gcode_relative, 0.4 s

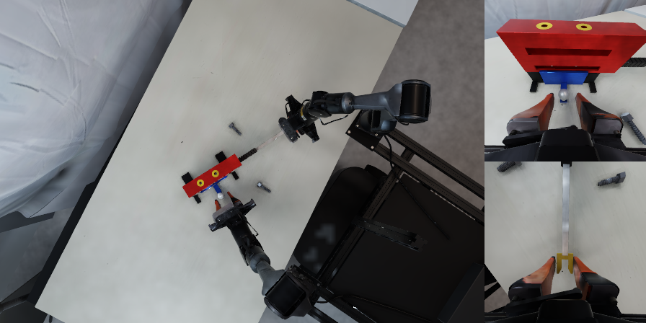R 228 -172 62, 13 21 -97, 85 -52 0, 27. L 329 151 48, 66 -43 -62, -54 -84 1, 38. Camera 297 66 1469, 2 -4 -100, -90 -44 0

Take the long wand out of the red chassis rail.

T1 G91 G1 X18.1 Y-37.4 Z-1.0 A-1.7 B-0.1 C5.4 S0.0
T2 G91 G1 X-0.2 Y0.0 Z0.3 A0.0 B0.0 C0.0 S37.6
